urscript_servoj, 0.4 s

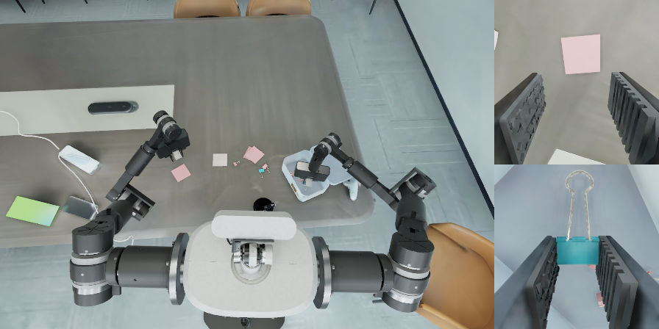R joints -44 62 32 -88 52 95 -123, 473 -278 57, -1 0 -100, 18 98 0, 23. L joints -123 -81 128 -105 -32 124 100, 518 324 192, 0 0 -100, -52 86 0, 40. Camera -109 20 1345, 46 -1 -89, 2 -100 2
servoj([-0.7628, 1.0864, 0.5602, -1.5306, 0.9123, 1.6630, -2.1430]) # right
rq_move(182) # right
servoj([-2.1413, -1.4172, 2.2298, -1.8305, -0.5516, 2.1559, 1.7464]) # left
rq_move(127) # left

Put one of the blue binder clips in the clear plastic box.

servoj([-0.7960, 1.0613, 0.5661, -1.5179, 0.8964, 1.6195, -2.1842]) # right
rq_move(255) # right
rq_move(129) # left
